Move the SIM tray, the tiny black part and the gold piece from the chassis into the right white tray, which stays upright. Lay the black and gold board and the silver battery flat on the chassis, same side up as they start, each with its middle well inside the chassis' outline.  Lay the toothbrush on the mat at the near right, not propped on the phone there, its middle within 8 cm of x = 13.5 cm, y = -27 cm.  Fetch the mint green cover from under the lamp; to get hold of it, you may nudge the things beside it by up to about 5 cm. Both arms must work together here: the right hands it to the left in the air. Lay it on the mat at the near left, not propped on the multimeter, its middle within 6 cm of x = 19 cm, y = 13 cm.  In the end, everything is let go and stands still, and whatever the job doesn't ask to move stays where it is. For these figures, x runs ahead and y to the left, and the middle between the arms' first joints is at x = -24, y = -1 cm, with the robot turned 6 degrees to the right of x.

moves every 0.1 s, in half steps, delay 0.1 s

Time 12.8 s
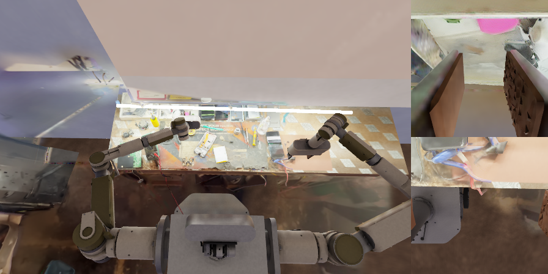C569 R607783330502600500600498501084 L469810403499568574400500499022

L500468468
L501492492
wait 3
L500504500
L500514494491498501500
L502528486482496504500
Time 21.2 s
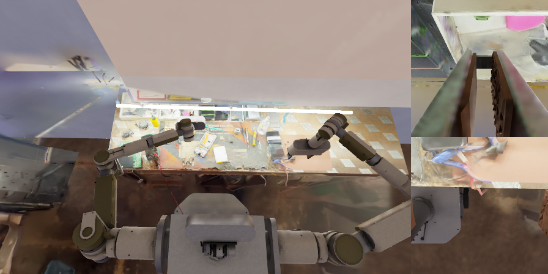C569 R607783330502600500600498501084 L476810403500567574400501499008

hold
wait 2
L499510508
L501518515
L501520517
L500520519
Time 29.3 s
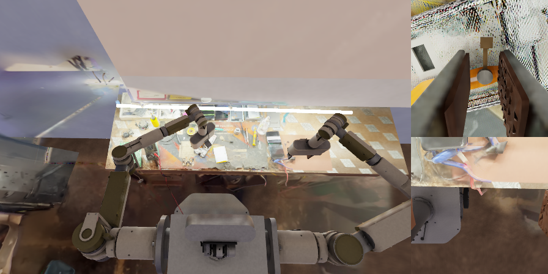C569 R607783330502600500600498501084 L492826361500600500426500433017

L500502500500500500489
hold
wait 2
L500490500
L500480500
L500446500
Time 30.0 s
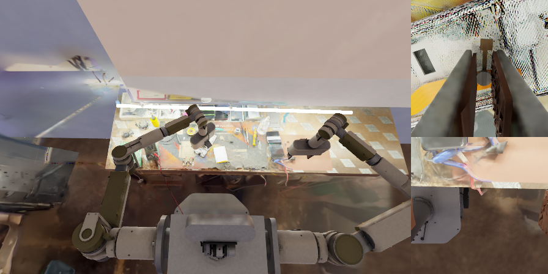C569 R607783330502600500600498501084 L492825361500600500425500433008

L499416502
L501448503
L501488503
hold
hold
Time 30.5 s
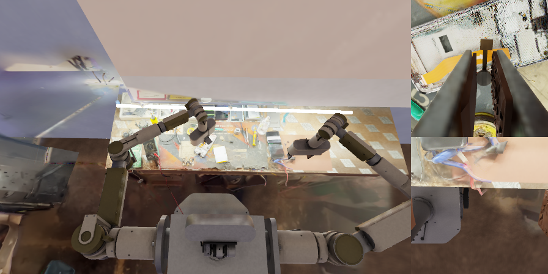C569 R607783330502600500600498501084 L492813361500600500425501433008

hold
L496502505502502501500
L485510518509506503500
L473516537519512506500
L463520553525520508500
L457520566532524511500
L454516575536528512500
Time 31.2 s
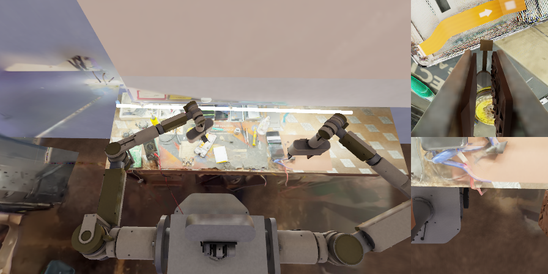C569 R607783330502600500600498501084 L486816371496599517418507443008

L455508580540532513500
L459498579541532516500
L465490575541534518500
L473480569539534517500
L478474560535532516500
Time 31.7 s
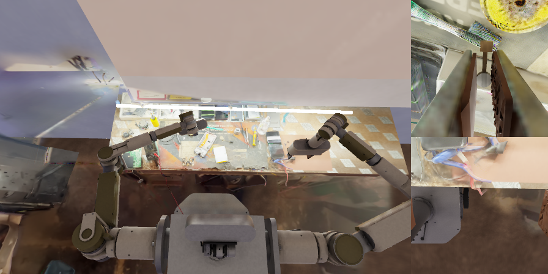C569 R607783330502600500600498501084 L476816392494584554404510475008

L484472547533528515500
L490474537527522513500
L496480524520516511500
L498488512510510508500
L499496502
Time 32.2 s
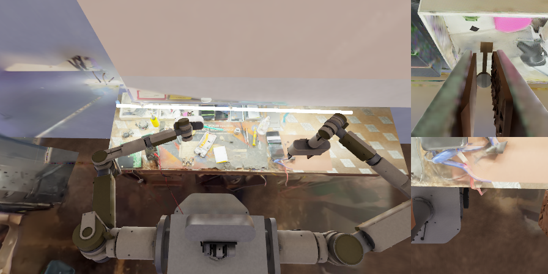C569 R607783330502600500600498501084 L473809402499567574400501498008

hold
hold
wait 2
L499508508
L501518517
L499520521
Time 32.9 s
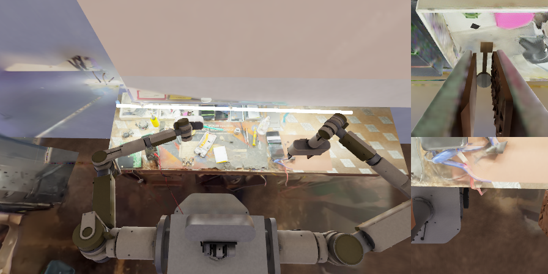C569 R607783330502600500600498501084 L473810404499567574400500499008

L500520519
L500520519501500498500
L499516516
L499516515
L499518516
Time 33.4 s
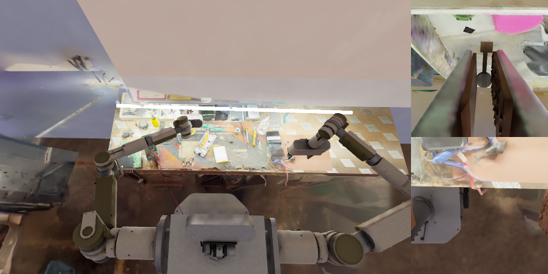C569 R607783330502600500600498501084 L472815409500567574400501498008

L499520516
L500522519
L500520519
L499516515
L500508506500500500510
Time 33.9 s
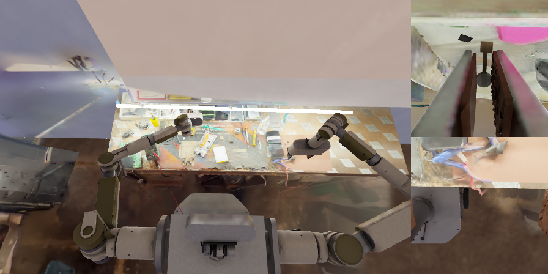C569 R607783330502600500600498501084 L472820414500567574400501498008

L501502503500500500510
hold
hold
hold
hold
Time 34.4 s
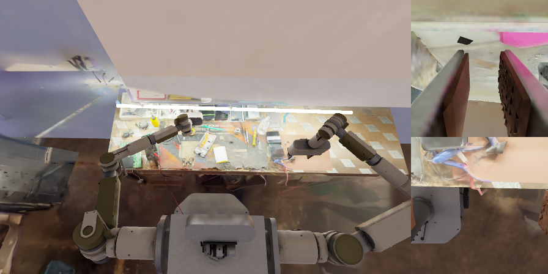C569 R607783330502600500600498501084 L472821414500567574400501498018

L499492489
L500484481
L502466463
L501454448
L502448444500502500540
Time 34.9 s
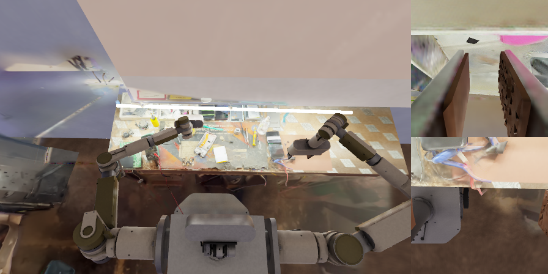C569 R607783330502600500600498501084 L473816408500567574400501499018

L500446443500500500540
L500468468501500498521
L501490492
hold
hold
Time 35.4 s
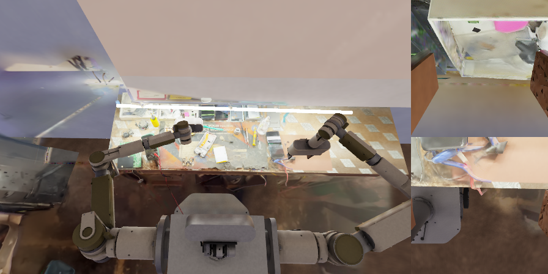C569 R607783330502600500600498501084 L473807399500567574400501500059

hold
L500502500499500502500
L499504496498502506500
L498506487495506509500
L496510480490510511500
L496514475487514515500
L493516470486516516500
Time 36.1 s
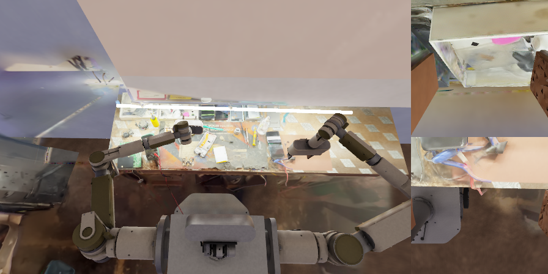C569 R607783330502600500600498501084 L473810395500571570400494506059

L493516464485518518500
L495518458482522522500
L494518454480526523500
L494516448478530522500
L495516444476532522500
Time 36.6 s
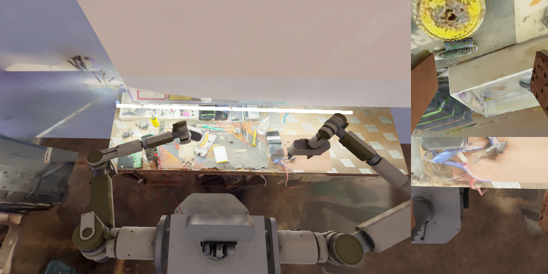C569 R607783330502600500600498501084 L472814384499582558407478530059

L496514442476534522500
L497512438477536520500
L496510435475538519500
L496508435475538517500
L499504434476540515500
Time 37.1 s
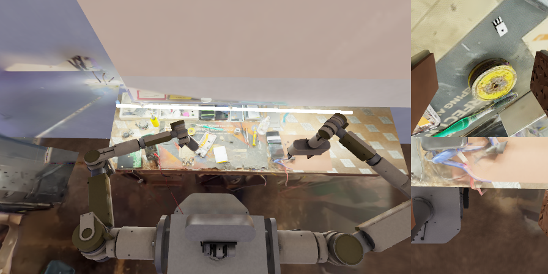C569 R607783330502600500600498501084 L471818367499593538429472565059

L499500434475542513500
L499496439475540511500
L499494439477538507500
L499494441479538506500
L497492444482536504500
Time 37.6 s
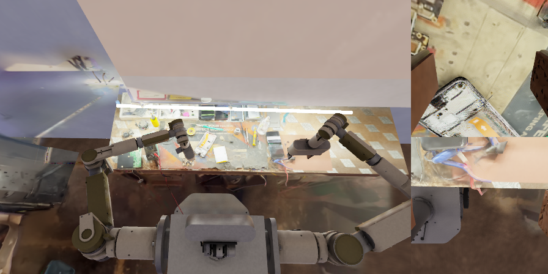C569 R607783330502600500600498501084 L470817350500599516462485591059

L501492452482532503500
L500492456485528501500
L500492462487524500500
L499492472489520501500
L498494480491514501500
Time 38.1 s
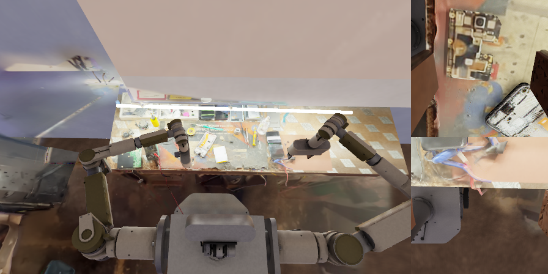C569 R607783330502600500600498501084 L470815337501600502489498599059

L499496489496508501500
L501500496
hold
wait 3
L499522502500504500500
L501566504500514500500
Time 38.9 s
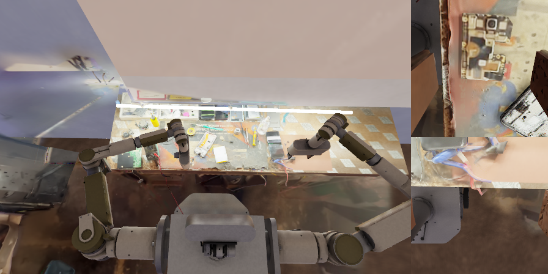C569 R607783330502600500600498501084 L470815336500600499495501600059

L500576500500514500500
L499538497
L499508497
hold
hold
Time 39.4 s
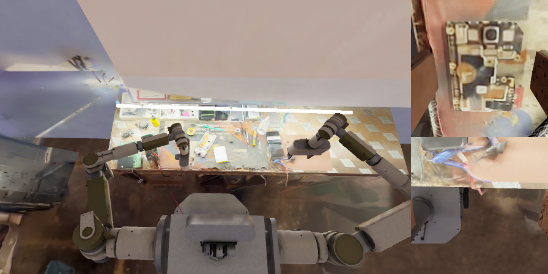C569 R607783330502600500600498501084 L469826336500600499502501600059

hold
L501502498
L503504499
L504504499
L504502501
L502502501
L500504500
L500506500
L500506500
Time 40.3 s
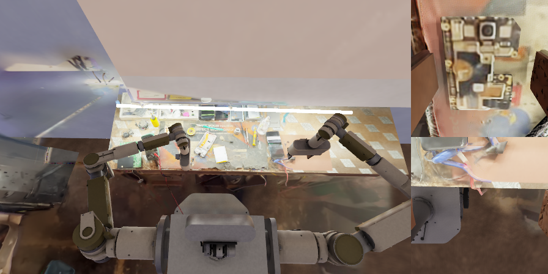C569 R607783330502600500600498501084 L470826336500600500502500600059

L501504498
L500504500
L500506500
L500506500
L501504498
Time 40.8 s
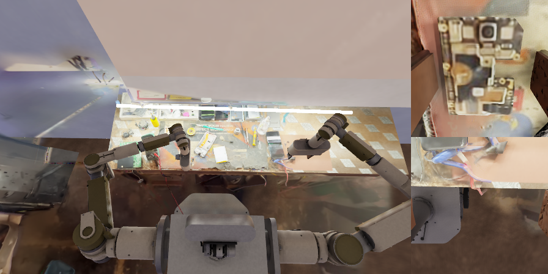C569 R607783330502600500600498501084 L470827336500600500502500600059

L500504500
L500506500
L500500500
L500500500
L500502500
L498498499
L499496497
hold
L500500500500500500476
L500500500500500500476
L500500500500500500491
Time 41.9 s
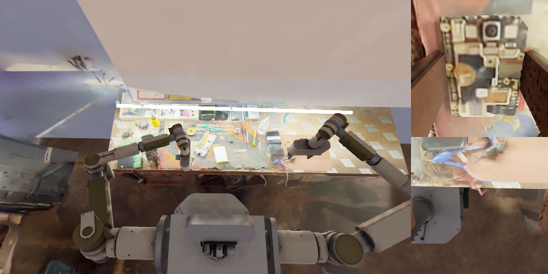C569 R607783330502600500600498501084 L470828336500600500502500600045

L500500500500500500492
L500500500500500500492
L500490500
L500480500
L502458501
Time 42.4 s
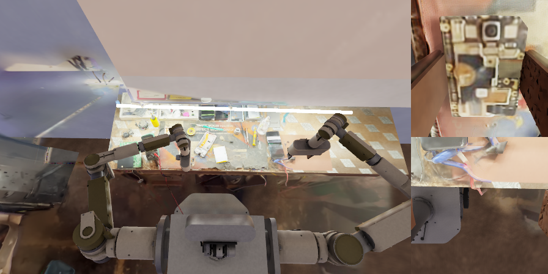C569 R607783330502600500600498501084 L471827335500600499502501600045

L499442502
L499436502
L499434502
L501464503
L501492503
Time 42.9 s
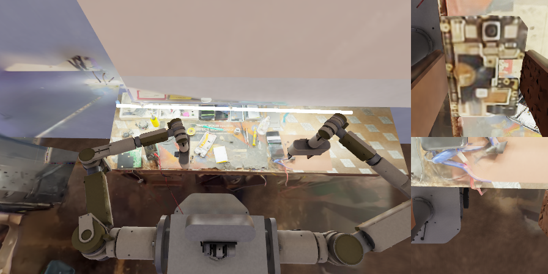C569 R607783330502600500600498501084 L471812336500600499502501600045

hold
hold
L503502505500496500490
L513506519500488500490
L526512536500478500490
L540516551500468500490
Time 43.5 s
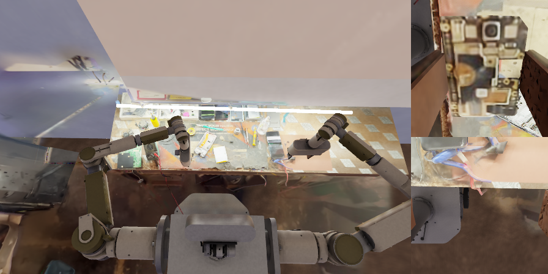C569 R607783330502600500600498501084 L472812339500600500495500600045

L549520561498460499490
L556522567498454499490
L555522569500450500490
L560522566500448500490
L560522562500448500490
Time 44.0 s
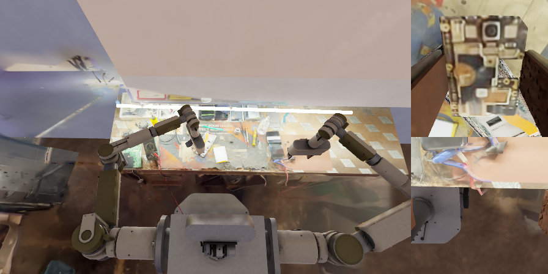C569 R607783330502600500600498501084 L485818357501600499454501589045

L555520556500450500490
L549516548500454500490
L542514539499458502490
L532512530499466502490
L525508519502474501490
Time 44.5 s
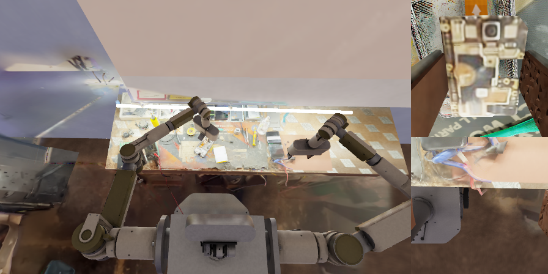C569 R607783330502600500600498501084 L497822371500600500420500560045

L515504511502486501490
L505502504
hold
hold
hold
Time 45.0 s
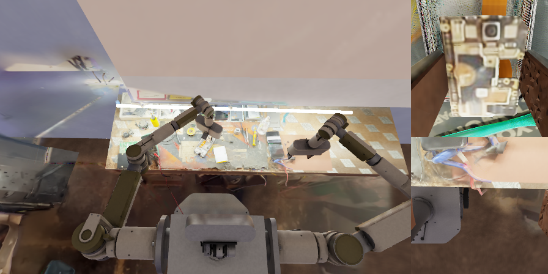C569 R607783330502600500600498501084 L500823372500600500415500552045

hold
L500502500
L500504500
L503504499
L500504500
L500504500
L500506500
L500506500498498499490
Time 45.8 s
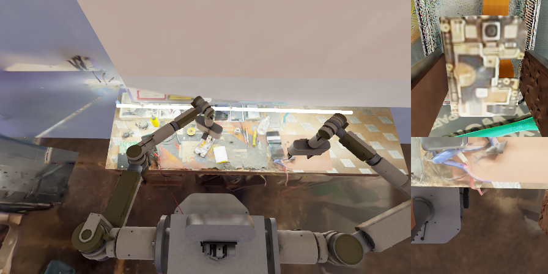C569 R607783330502600500600498501084 L500824372500600500415500552045

L500506500
L499504502
L500504500
L500506500
L500506500
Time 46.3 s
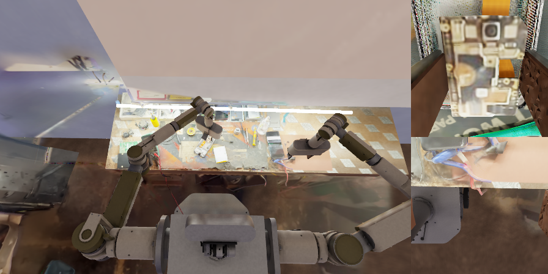C569 R607783330502600500600498501084 L500826373500600499414500552045

L500500500
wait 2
L498498499
L498496499
hold
L500500500500500500514
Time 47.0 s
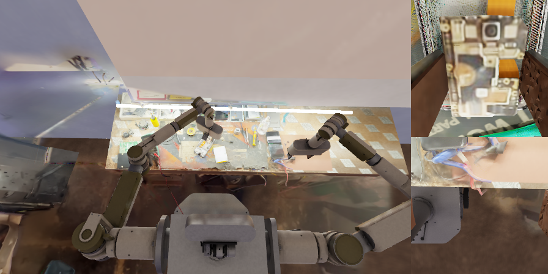C569 R607783330502600500600498501084 L500826372500600499415501552045

L500500500500500500514
L500500500500500500506
hold
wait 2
L500486500
L500472500
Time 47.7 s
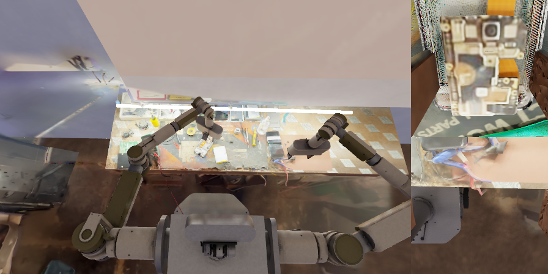C569 R607783330502600500600498501084 L500825372500600499415501552058

L499450502500500500460
L499432502500500500460
L499458502500500500479
L499490502502500501494
hold
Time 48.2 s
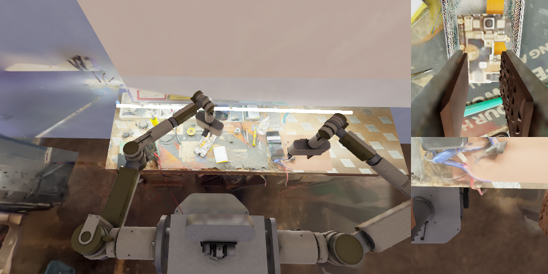C569 R607783330502600500600498501084 L500814372500600499415501552018

hold
hold
hold
L496500501500498500500
L481494500500494500500
L461488498500488500500
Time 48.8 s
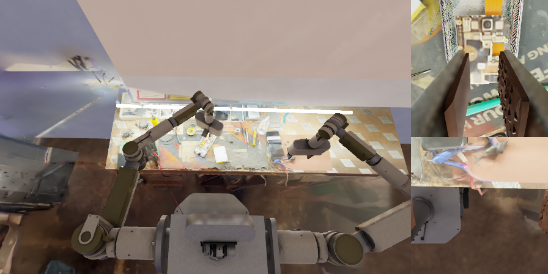C569 R607783330502600500600498501084 L499814372500600500414500551017

L441482495501482498500
L425478490501478498500
L411472483500476500500
L402468472500474500500
L397466462500472500500
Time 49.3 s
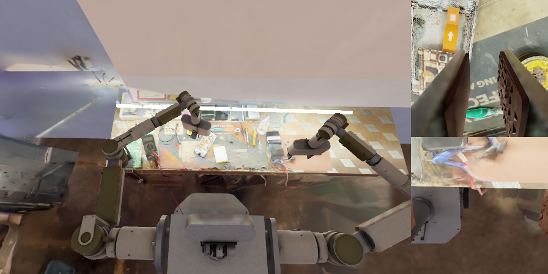C569 R607783330502600500600498501084 L482809368501600499406501534017

L396466453500472500500
L397466443500472500500
L402466438500472500500
L412468435500474500500
L425474439502478501500
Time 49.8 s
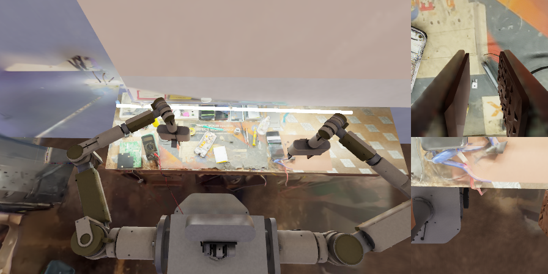C569 R607783330502600500600498501084 L456800353501600499400501508017

L440480446502482501500
L455484458500486500500
L475490475500492500500
L490496491
hold
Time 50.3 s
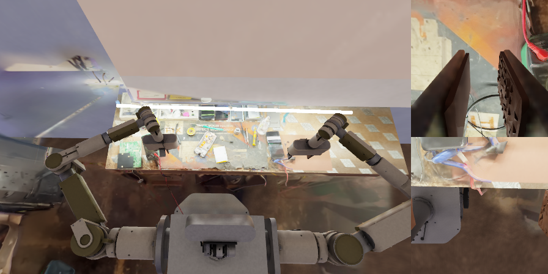C569 R607783330502600500600498501084 L445795342501600500400501495017

hold
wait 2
R494502504
R481510519
R460520537499496497500
R437528551499494497500
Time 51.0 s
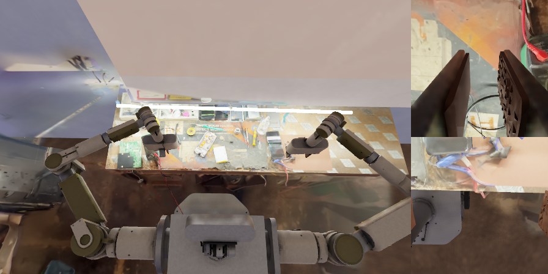C569 R604784333502600500600498502084 L445795342501600500400501495017

R411538559498494499500
R388548560498494499500
R368554555501492498500
R346560546500490500500
R330562530497490501500
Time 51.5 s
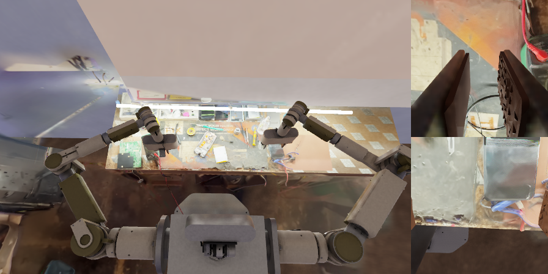C569 R577796349504600500600496507084 L445795342501600500400501495017

R322558515497490501500
R320556497499490502500
R328550485499492502500
R344540474499492504500
R370530472499494504500
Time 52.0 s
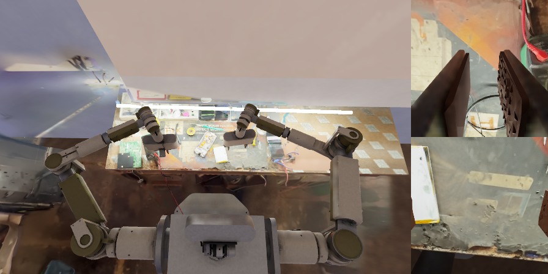C569 R533810351502600500599498514084 L445795342501600500400501495017

R404522472
R445512482500496500500
R477504492
R494500498
hold
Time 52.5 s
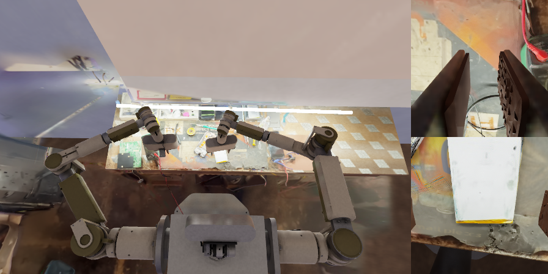C569 R514814346500600499599500517084 L445795342501600500400501495017

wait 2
R503524505
R506566515500502500500
R509574511
R506542502
R501510498
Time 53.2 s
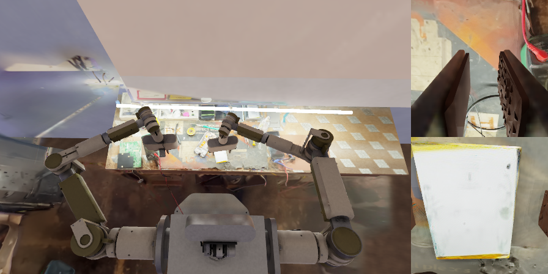C569 R517825349501600499599499515084 L445795342501600500400501495017

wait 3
R500500500
R499502497
R497502495500502500500
R497502495
R497502497
R497502497
R497502495
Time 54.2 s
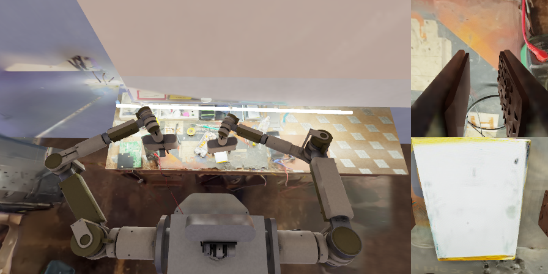C569 R516826348501600499599499515084 L445795342501600500400501495017

R497502497
R499504497
R500506500
R500506500
R501504498
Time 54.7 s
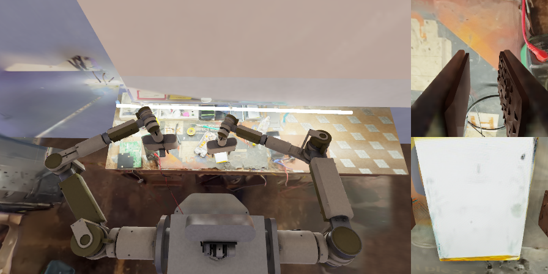C569 R516827347501600499599499515084 L445795342501600500400501495017

R501504498
R500506500
R500506500
R500506500
R498506499
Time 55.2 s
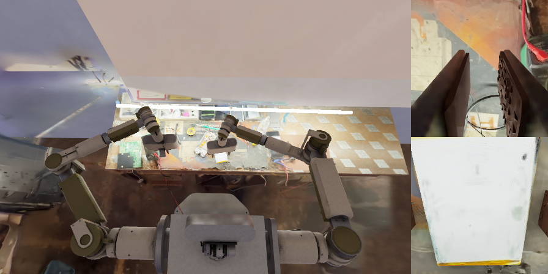C569 R516828347501600499599499515084 L445795342501600500400501495017

R498504499
R500500500
hold
R500500500
R500498500
R503496499
hold
R500498500500500500474
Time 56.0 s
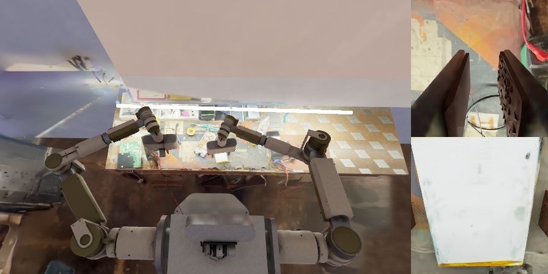C569 R515828347501600499599499515084 L445795342501600500400501495017

R500500500500500500474
R500500500500500500490
R500500500500500500492
R500500500500500500492
R500500500500500500492
R500490500
R500480500
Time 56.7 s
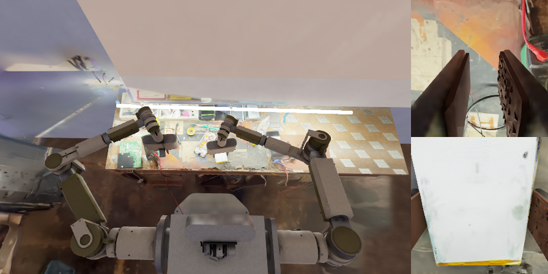C569 R515828347501600499599499515067 L445795342501600500400501495017

R499460502
R499446502
R499466502
R501490503
hold
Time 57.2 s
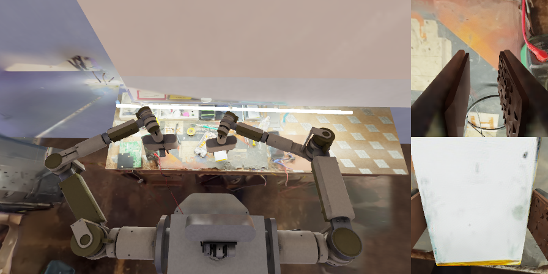C569 R515819347500600500599500516067 L445795342501600500400501495017

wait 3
R491502503500506500490
R471504511500520500490
R448508517500536500490
R429510518500548500490
R421512516500554500490
